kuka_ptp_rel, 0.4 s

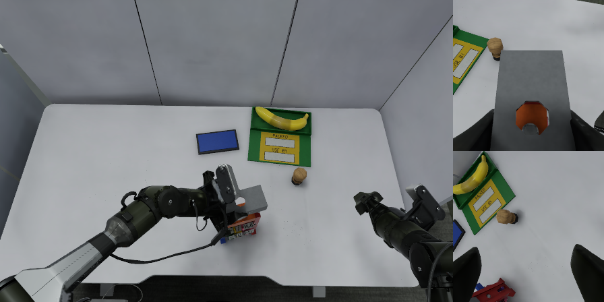R joints 3 51 -48 -1 54 47, 239 -296 267, 61 3 -79, -55 -70 -45, 74. L joints -37 84 -59 -44 36 64, 254 -7 232, 22 -69 -69, -95 -30 0, 53. Camera 17 27 952, 46 0 -89, 3 -100 2

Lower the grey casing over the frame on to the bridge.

R: GRIP(73.7)
L: PTP_REL {A1 0.16, A2 0.73, A3 1.64, A4 -2.57, A5 -1.56, A6 3.22}
L: GRIP(48.0)
